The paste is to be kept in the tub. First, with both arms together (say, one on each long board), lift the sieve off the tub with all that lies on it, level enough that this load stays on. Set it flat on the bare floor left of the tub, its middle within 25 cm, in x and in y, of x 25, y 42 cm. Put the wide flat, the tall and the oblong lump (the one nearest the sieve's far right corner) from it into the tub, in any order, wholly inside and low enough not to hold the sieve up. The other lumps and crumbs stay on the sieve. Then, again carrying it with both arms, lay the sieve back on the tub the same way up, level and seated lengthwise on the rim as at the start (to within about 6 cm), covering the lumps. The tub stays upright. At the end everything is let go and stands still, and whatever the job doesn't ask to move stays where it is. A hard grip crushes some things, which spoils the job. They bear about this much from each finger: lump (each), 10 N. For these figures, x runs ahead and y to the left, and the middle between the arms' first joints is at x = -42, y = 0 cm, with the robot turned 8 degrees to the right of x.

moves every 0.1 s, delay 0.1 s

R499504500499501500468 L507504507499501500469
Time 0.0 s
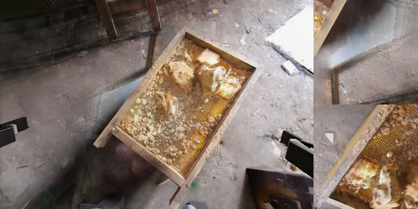C575 R563573253503587549400500505088 L419574260502588547400499506088

R498508500498502501468 L513508514498502501469
R496516500496504501469 L526514527496504501469
R495520500495506502484 L533517534496506502484
R493526500494508502500 L542523544494508502500
R493528500493508503500 L546526548494508502500
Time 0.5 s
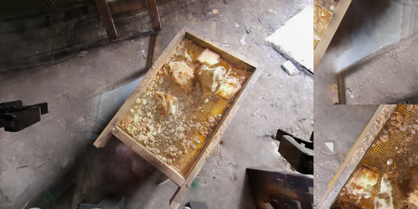C575 R561578252504590544401499511056 L428580270503590543401498512056

R492530500493508503500 L549527552493508502500
R492530499493508502500 L549527551493508502500
R492530499493509502500 L549527551493509502500
R492530500493509502500 L549527551493509502500
R492530500493509503500 L550527552493509502500
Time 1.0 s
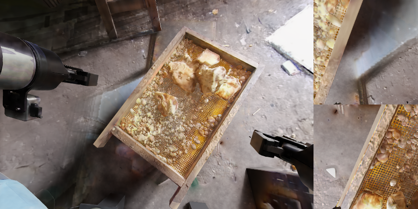C575 R557593252506594532403497526056 L451594296505595531404497527056

R492530500493508503500 L550527552493508502500
R492530499493508503500 L549528551493508502500
R492530500493508502500 L549528551493508502500
R492530499493509502500 L549528551493509502500
R492530500492509502500 L549528551493509503500
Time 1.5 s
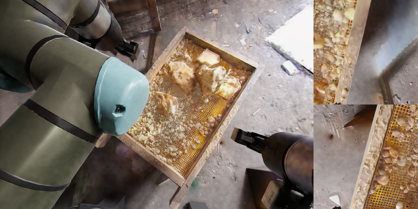C575 R554605252506597522407497537056 L471605318506598521408497538056

R492530499492509503500 L549528550493509503500
R491530500493508503500 L549528551493508502500
R492531499493508503500 L549530550493508502500
R492532500493508502500 L548531550493508502500
R494539500494508502500 L543539543494507502500
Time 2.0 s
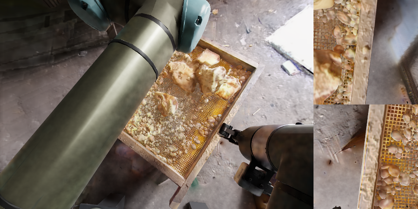C575 R550620251504600508414499551056 L494619344504600508414499551056

R494546500495507501500 L537546538495506502500
R497551500496504501500 L525552525497504501500
R498552501497502501500 L516552517498503501500
R500542501 L507543506
R500533500 L504534503
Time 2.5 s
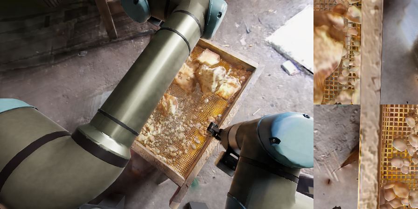C575 R548642252503600503418501557056 L505640356503600503418501557056

R501516500 L502518500
R501508500 L501509500
L500502500
hold
hold
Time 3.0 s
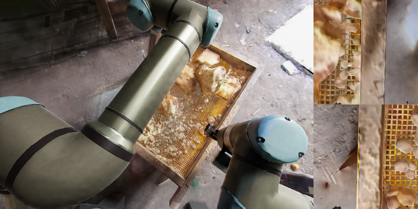C575 R548646252503600502418501557056 L505644356503600503418501557056

hold
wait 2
R500509500 L501509500
R501518499 L501518500
R501528498 L501529500
R502530498 L500533499
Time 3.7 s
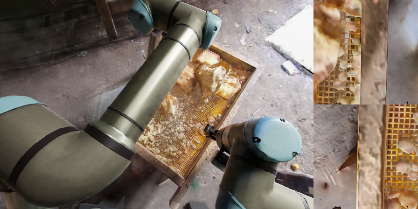C575 R549650252503600503418501557056 L505648356503600503418501557056

R501528499 L500530499
R501523499 L500524499
R500517500 L501517500
R500513499 L501514500
R500507500500501500488 L500508500500500500488
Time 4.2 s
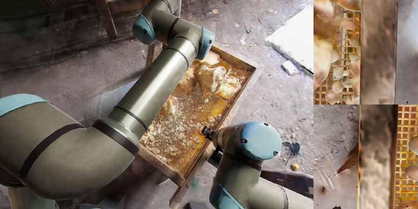C575 R549660252503600503418501557056 L506659356503600503418501557056

R500503499500501500488 L500504499500500500488
R500500500500500500488 L499501499500500500488
hold
hold
hold
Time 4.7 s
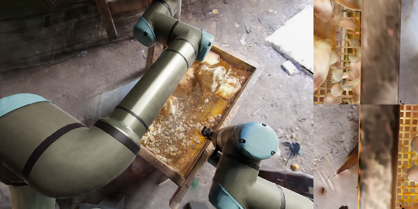C575 R549662252503600503418501557044 L506661356503600502418501557044

hold
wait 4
R500500500500500500460 L500500500500500500460
R500500500500500500460 L500500500500500500460
R500500500500500500460 L500500500500500500460
R501500499500500499471 L501500500499500499471
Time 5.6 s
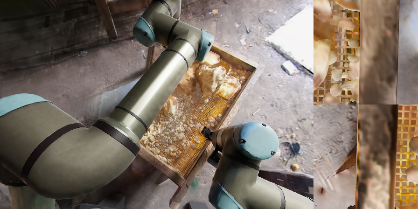C575 R549662252502600503418501557029 L505661356503600503418500557028

R501500499500500499471 L501500499499500499473
R500500500500500499471 L501500499499500500473
L501500500500500500473
hold
hold
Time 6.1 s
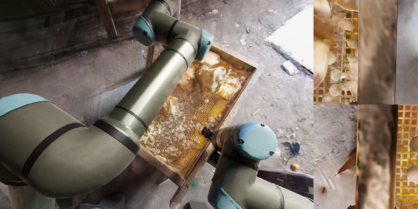C575 R549662251504600503418501557029 L505661356503600502418501557028

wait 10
R501495506 L500495505
R501490511 L498491510
R501481521501498500490 L494481518500498500490
R501475527501497500490 L491476523500497500490
R495468536501495500490 L480468530501495500490
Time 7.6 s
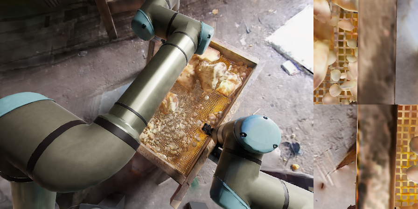C575 R549658256503600503417501556029 L504656360503600502417502556028

R488465539500495500490 L470465532501495500490
R468473531500495500490 L450474524501495500490
R454484520500496500490 L437485513500496500490
R442495509500496501490 L427495502500496500490
R442496508500496500490 L427493501501496500490
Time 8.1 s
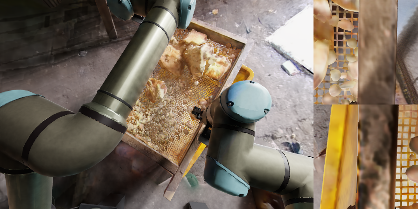C575 R537646268503600503413501550029 L484646369502600502413501550028

R441499505500496500490 L427495498501496500490
R441499505500496500490 L427495498500496500490
R442499505500496500490 L428495498500496500490
R441499505500496500490 L428496498501496500490
R441499505500496500490 L428496498501496500490
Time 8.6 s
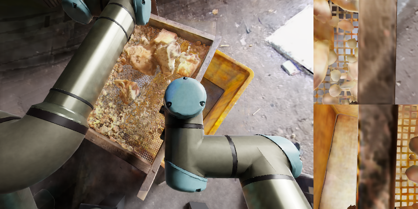C575 R507646270502600503410501544029 L448646366502600502410501544028

R441499504500496501490 L428496498501496500490
R441499505500496501490 L428496498501496500490
R440500504500496500490 L427497497501496500490
R440502503500496500490 L427499496501496500490
R441504502501496500490 L427501495500496500490
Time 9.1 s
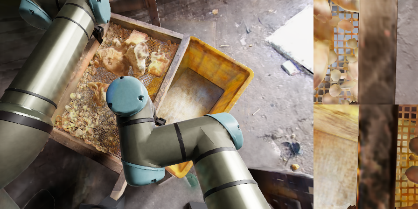C575 R480646271502600503407501538029 L415646364502600502407501538028

R442507500500496500490 L428504493501496500490
R441509500500496500490 L428506493501496500490
R442513498500497500490 L429511491501496501490
R442515498500497500490 L430511490500496501490
R443518496500497500490 L430517488500496501490
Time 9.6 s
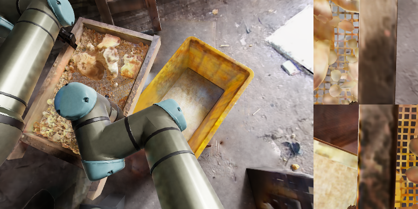C575 R456650270501600503406500533029 L386649359501600502406501533028

R444519495500496500490 L430520487500496500490
R446522494500496501490 L433522486501497500490
R446524493500496501490 L433524485500497500490
R448527491500496500490 L435527483500497501490
R448529490500497500490 L436529482500496501490
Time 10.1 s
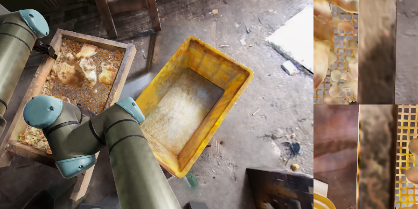C575 R429662266500600503404500527029 L353660350501600501404501527028

R451533488500497500490 L440532481501496501490
R453536486500497500490 L443535480501497501490
R457540483 L448540478500497501490
R460542482500498500490 L451542477
R465547480500498501490 L458546476
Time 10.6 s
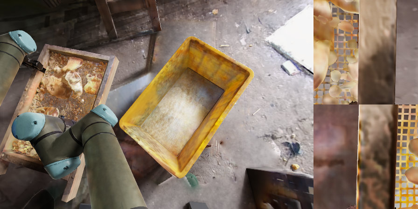C575 R410677260500600503403500523029 L331675341500600502403500523028

R468549479 L461547475501498501490
R473552477 L467550474
R475552476499499500490 L470551474
R478553475 L473553474
R479554475 L474553474500499501490
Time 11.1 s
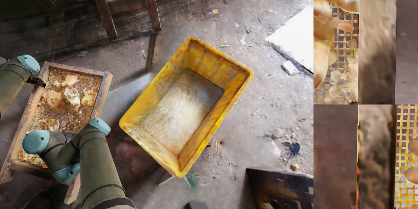C575 R396702249499600502402499520029 L315700327500600502402499521028

R480554476500499501490 L476553475
R482554477 L477552476
R486550483 L482548482
R490546487 L487545488
R495540493 L492538494
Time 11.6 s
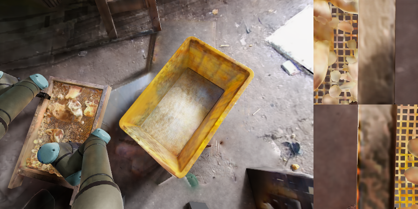C575 R389724240498600502402498520029 L308721318499600501402499520028

R496536495 L494535497
R498526498 L496525500
R499519499 L497518501
R500511500 L497510502
R500509500 L497508502
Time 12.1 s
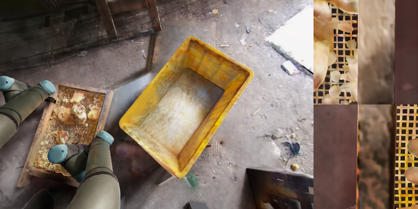C575 R388737238498600502402498520029 L307734316499600501402499520028

R500508500 L497507502
R500507500 L498506501
R500505500 L498503501
R500502499 L498501501
L498500501
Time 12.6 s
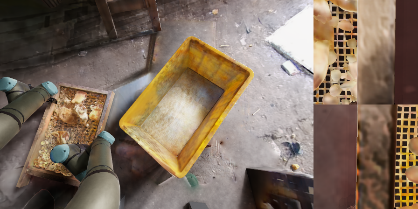C575 R388739238498600502402498520029 L306737316499600501402499520028

L498500501
L498499501
L498499501
L498499501
L498499501
R500501499500499500519 L498499501500499501521
R500501499500499500519 L498499501500499501521
R500501499500499500519 L498499501500499501521
R501501499500500500514 L501500500500500500515
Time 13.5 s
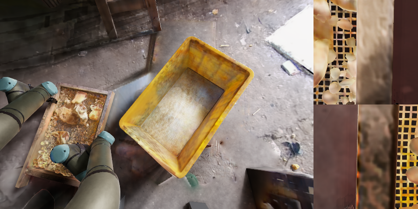C575 R388739238498600502402498519040 L306737316498600502402498519040

hold
hold
hold
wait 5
R500490500 L500489500
R500479500 L500479500
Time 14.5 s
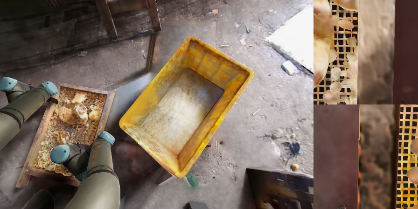C575 R388739238498600502402498519048 L306737316498600502402498519049

R499459504499501500512 L501461499500497499482
R498448508499502501512 L502452497499494498482
R499454520497507502511 L508456492498480496482
R500467529496510504500 L512469486496470494500
R500477537494513505500 L516480483496462492500
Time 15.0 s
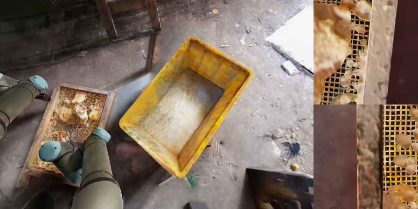C575 R388723242497600499403498524060 L308720315501600500400501504030

R500478537494512505500 L515482483496463492500
R500479538494513505500 L515483483496462492500
R500479538495513505500 L515483482495462492500
R499479538495513505500 L516482482495462492500
R499479538495512505500 L516483483495462492500
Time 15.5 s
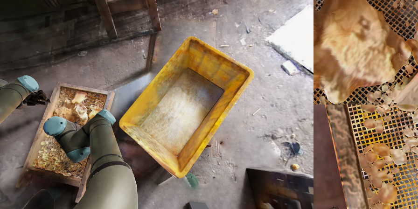C575 R389715258489599491410495543060 L316711307515599498416512446030

R497482539494512505500 L518485483496462492500
R497487538494512505500 L519488483496462492500
R495493540494513505500 L522492483496463493500
R494495541494513504500 L524495483495463493500
R491500543494513504500 L527500483495462492500
